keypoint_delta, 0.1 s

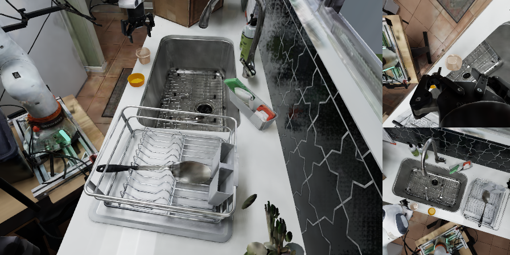R -234 527 985, 0 100 0, 81 0 59, 89. Camera 895, 0 76 65, 100 0 0

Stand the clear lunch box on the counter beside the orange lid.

done
